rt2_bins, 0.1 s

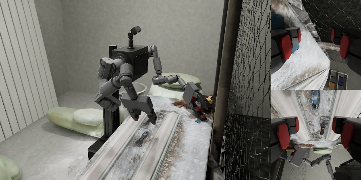R 414 -463 121, -2 62 -78, -100 -3 0, 106. L 748 -89 70, 69 -62 -37, 23 -30 93, 106. Base. Head 8 52. Camera 976 -1778 853, -41 85 -34, 90 44 0

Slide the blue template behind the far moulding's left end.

0 128 128 128 128 128 128 1 127 128 128 128 128 128 0 128 128 128 128 128
